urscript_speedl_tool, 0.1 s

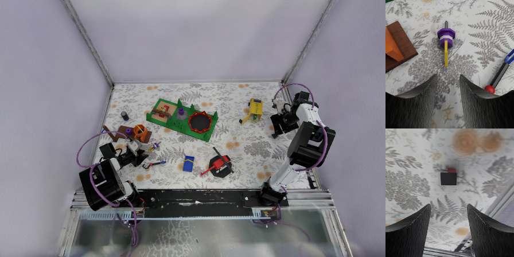R 447 882 494, -9 97 24, 94 1 34, 56. L -270 933 401, 66 41 63, 69 0 -72, 32. Camera 965, -2 86 51, 100 2 0

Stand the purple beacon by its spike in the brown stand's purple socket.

speedl(in_tool([0.000, 0.000, 0.000, 0.00, 0.00, 0.00]), a=5) # right
rq_move(98) # right
speedl(in_tool([0.008, -0.015, 0.026, 0.07, 0.01, 0.01]), a=5) # left
rq_move(164) # left
